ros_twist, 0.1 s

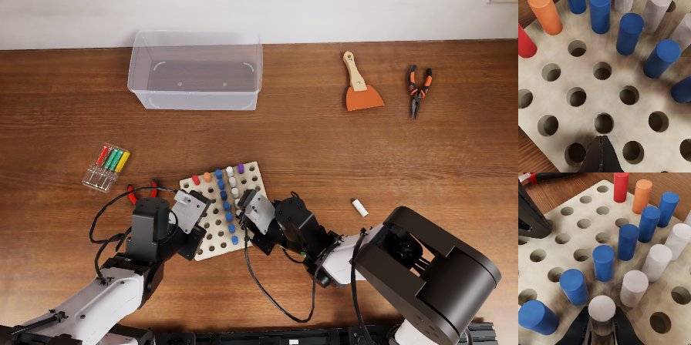R 265 52 32, 45 71 -54, 85 -53 0, 14. L 260 153 29, 54 -36 -76, -55 -84 1, 0. Camera 68 29 794, 37 -2 -93, -3 -100 1

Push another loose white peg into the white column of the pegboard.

right_twist: {linear: {x: -0.011, y: -0.013, z: 0.038}, angular: {x: 0.03, y: -0.03, z: 0.01}}
right_gripper: {position: 0.025}
left_twist: {linear: {x: 0.000, y: 0.000, z: -0.006}, angular: {x: 0.00, y: 0.00, z: 0.00}}
left_gripper: {position: 0.000}
